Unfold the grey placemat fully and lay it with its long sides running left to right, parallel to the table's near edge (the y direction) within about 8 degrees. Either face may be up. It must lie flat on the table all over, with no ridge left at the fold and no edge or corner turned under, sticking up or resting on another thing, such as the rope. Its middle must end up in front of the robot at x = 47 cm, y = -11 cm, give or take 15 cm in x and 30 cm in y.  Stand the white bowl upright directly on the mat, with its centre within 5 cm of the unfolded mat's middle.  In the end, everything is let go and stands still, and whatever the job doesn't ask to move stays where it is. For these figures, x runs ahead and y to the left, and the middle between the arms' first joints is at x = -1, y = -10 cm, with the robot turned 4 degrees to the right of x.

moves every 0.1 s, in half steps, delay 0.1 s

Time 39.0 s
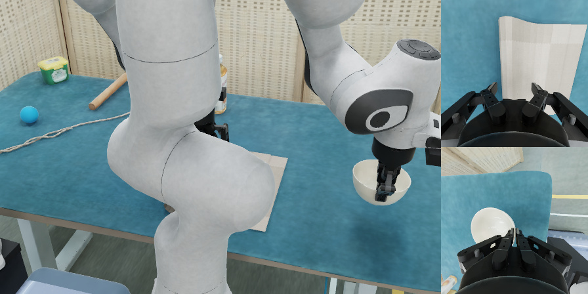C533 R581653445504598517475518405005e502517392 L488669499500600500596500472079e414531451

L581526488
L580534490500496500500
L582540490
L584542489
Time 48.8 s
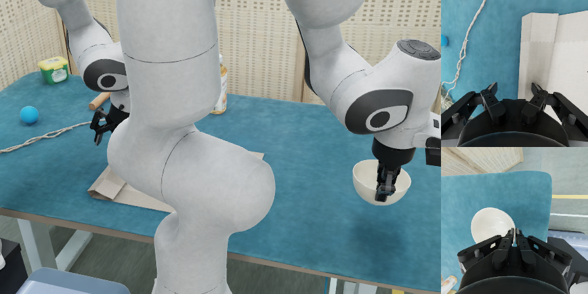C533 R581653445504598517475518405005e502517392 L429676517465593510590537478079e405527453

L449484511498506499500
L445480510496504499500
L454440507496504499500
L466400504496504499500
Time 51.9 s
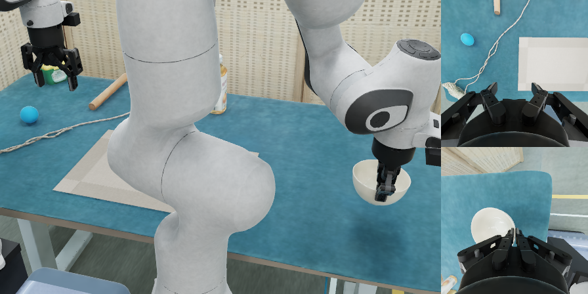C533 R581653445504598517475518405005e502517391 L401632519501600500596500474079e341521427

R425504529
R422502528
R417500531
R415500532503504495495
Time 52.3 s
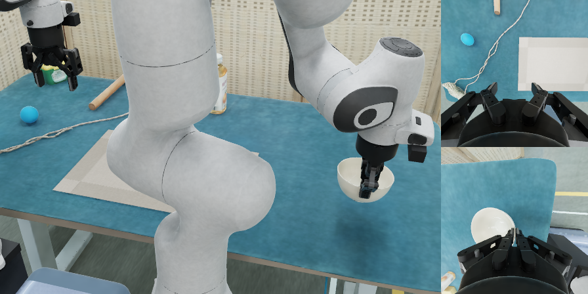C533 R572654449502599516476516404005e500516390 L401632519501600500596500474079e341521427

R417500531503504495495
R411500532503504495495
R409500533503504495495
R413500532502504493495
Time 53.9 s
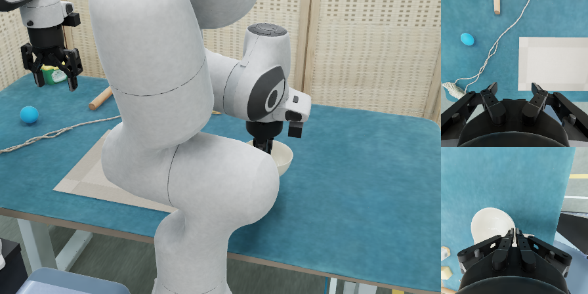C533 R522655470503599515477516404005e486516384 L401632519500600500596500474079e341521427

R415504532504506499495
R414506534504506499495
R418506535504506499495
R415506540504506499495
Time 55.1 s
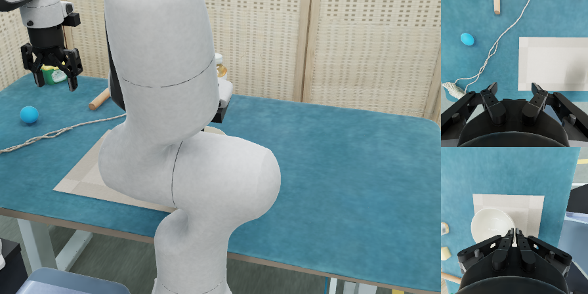C533 R485654484505598517477518404005e480516390 L401632519500600500596500474079e341521427

R407518548
R407518548
R413518547499506504495
R412528545499506504495
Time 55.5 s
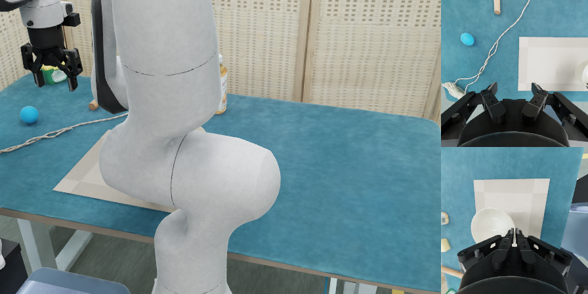C533 R472655489506598518478519404005e480517395 L401632519500600500597500474079e341521427

R416538542499504504495
R432538533497504505495
R449550525496504507495
R466554519496506509495
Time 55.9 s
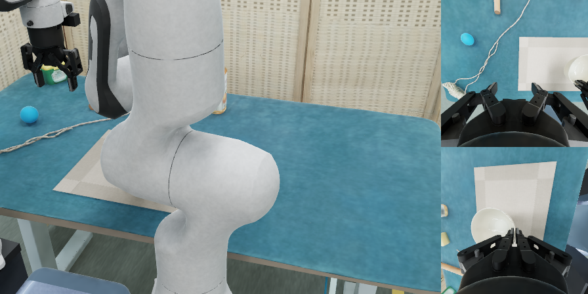C533 R463658493508598518478520404005e482517404 L401632519500600500597500474079e341521427

R472554513498506509495
R476550510498504509495
R476546510499504511495
R476534510500502510495
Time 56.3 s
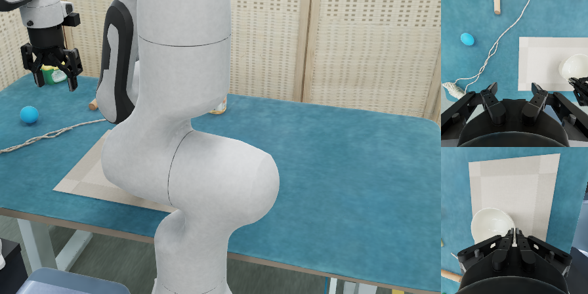C533 R462663494509598517477519404005e486519412 L401632519500600500597500474079e341521427

R473530509500502510495
R471528507500502510495
R471528507500502510495
R471524507502502510495
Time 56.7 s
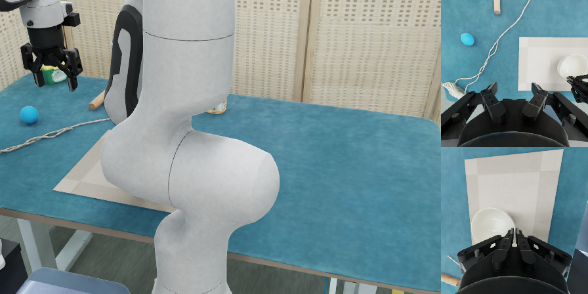C533 R463666495508598516477518404005e488521417 L401632519500600500597500474079e341521427

R472524505502502510495
R472524505500502510495
R472524505500502510495
R472520505500502510495
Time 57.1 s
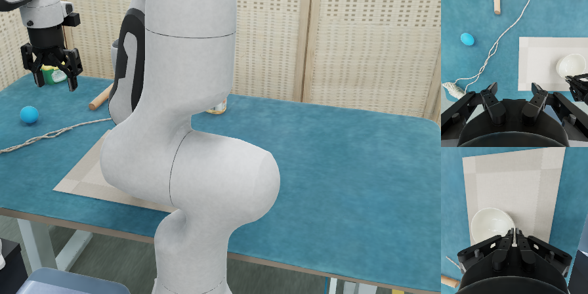C533 R463668495508598517477518404005e489522419 L401632519500600500597500474079e341521427

R472518505500502510495
R472514505500502508495
R472512505502502508495
R472512505502502508495
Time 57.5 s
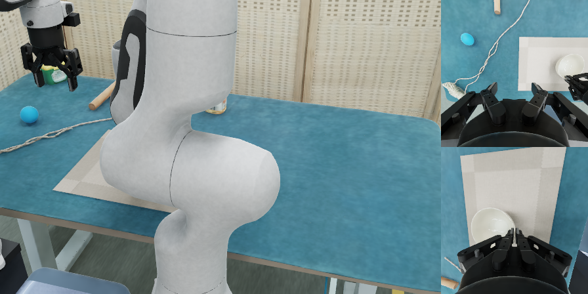C533 R462669495508598516477518404005e490522420 L401632519500600500597500474079e341521427

R474512502502502508495
R478512501500502508495
R486510501500500506495
R492506502
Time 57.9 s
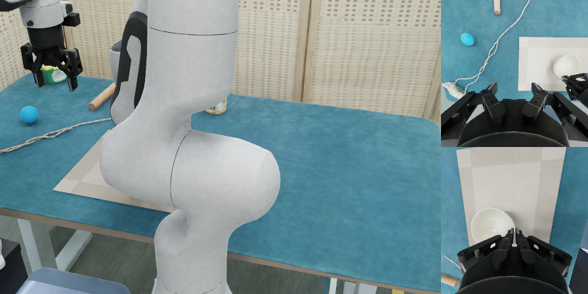C533 R460670495506598517475518405005e490523422 L401632519500600500597500474079e341521427

R496504501
hold
hold
R500502498
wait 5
R500502498500500500535
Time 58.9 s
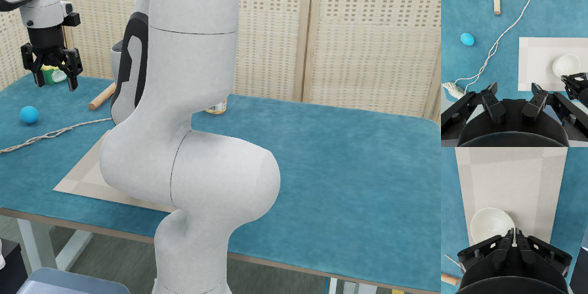C533 R459670496505598517475518405005e490523423 L401632519500600500597500474079e341521427

R500502498500500500535
R499494496500500500534
R501484498500500500524
R503458497502500500517
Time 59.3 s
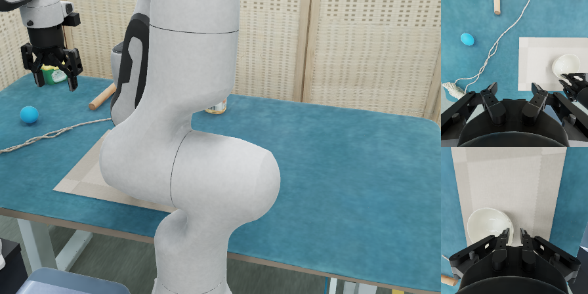C533 R458672495504599516475517405031e491523423 L401632519500600500597500474079e341521427

R502438493501500498508
R507412488503500495509
R515394478504498491507
R525376469505498486522
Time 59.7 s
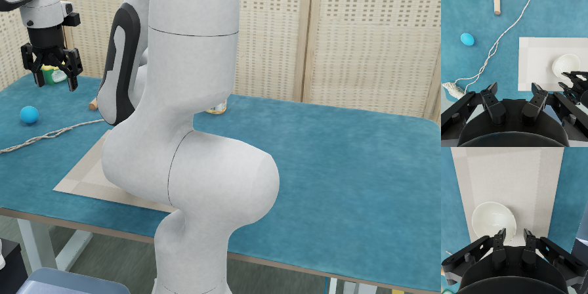C533 R455666497498599515473514405046e489522418 L401632519500600500597500474079e341521427

R528366464504498484516
R528360462504498484530
R524360463505496486521
R522384466503498489517
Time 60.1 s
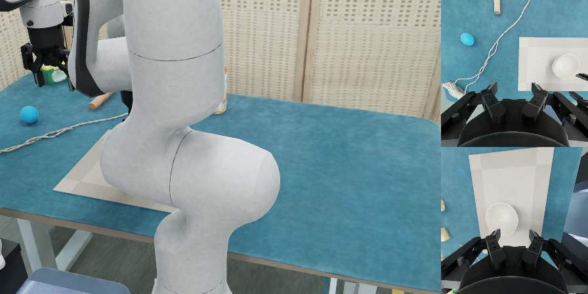C533 R456650496501599515474515405073e480517400 L401632519500600500597500474079e341521427

R519408468504498493507
R514442472501498496505
R510466475
R508482475
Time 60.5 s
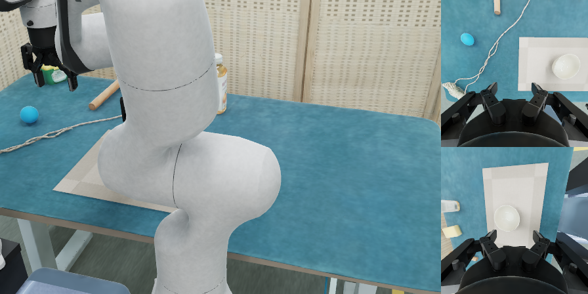C533 R457638495504598518475518405085e476517386 L401632519500600500597500474079e341521427

R506488476
R506488476
R504488476
R505486480
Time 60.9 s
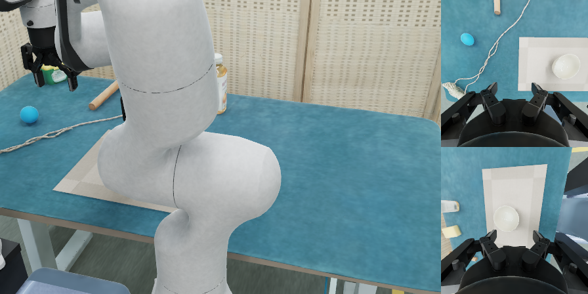C533 R457638494503599517475517405085e475517385 L401632519500600500597500474079e341521427

R507488486
R506490490
R505496495
hold
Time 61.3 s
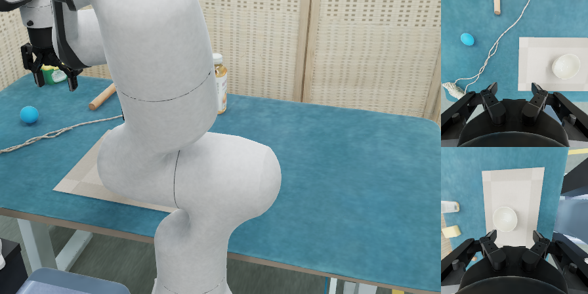C533 R458636492504598517476517405085e475517381 L401632519500600500597500474079e341521427

hold
R499504502
R497504505
R497504505
R497504505
R497504505
R497504505
R497502505
R497502505
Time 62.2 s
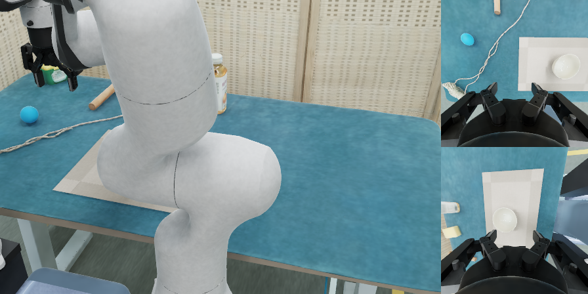C533 R458636491505598517475517405085e475517380 L401632519500600500597500474079e341521427

R497500505
R498498507
R498498507
R500498506
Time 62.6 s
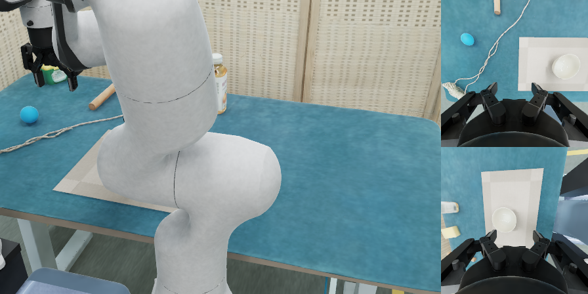C533 R458636491504599516475517405085e475517381 L401632519500600500597500474079e341521427

R499498504
hold
hold
hold
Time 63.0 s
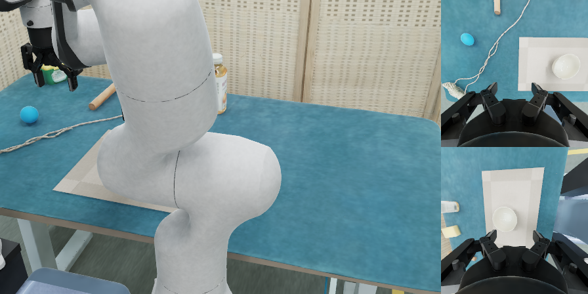C533 R458636492504599517476517405085e475517381 L401632519500600500597500474079e341521427

hold
hold
hold
hold
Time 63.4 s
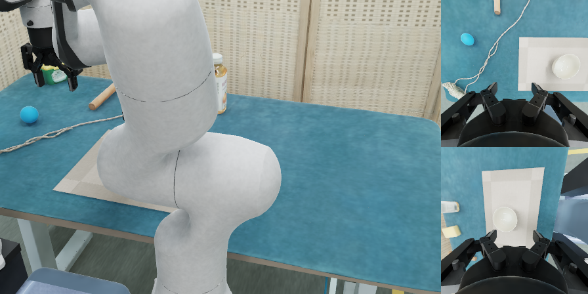C533 R458636492504599517475517405085e475517381 L401632519500600500597500474079e341521427

hold
hold
hold
hold
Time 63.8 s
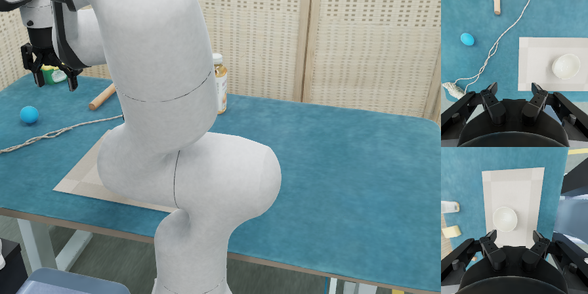C533 R458636492504599517475517405085e475517381 L401632519500600500597500474079e341521427

hold
hold
hold
hold
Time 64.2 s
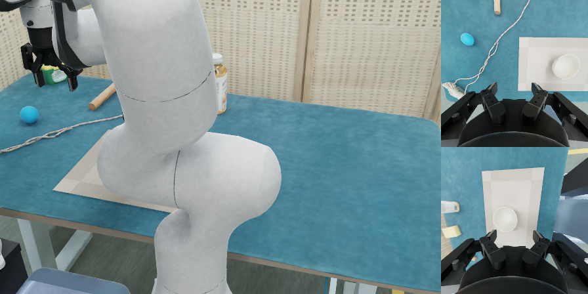C533 R458636492504599517475517405085e475517381 L401632519500600500597500474079e341521427

done
